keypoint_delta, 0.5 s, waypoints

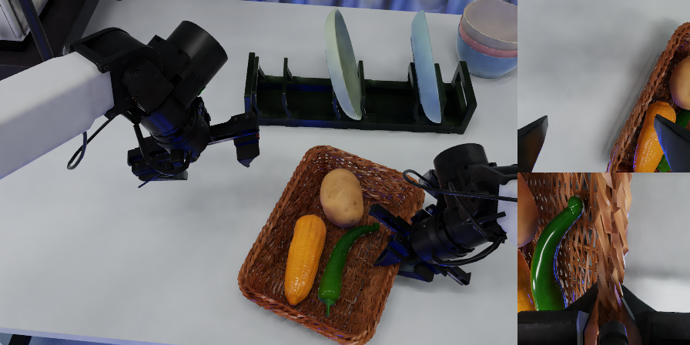R 174 673 338, -47 88 10, 78 47 -41, 9. L -64 555 422, 27 94 21, 96 -29 3, 86. Camera 711, -1 80 60, 100 1 0

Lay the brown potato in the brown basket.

R500503499510505496496496503 L500499500507495498500501500
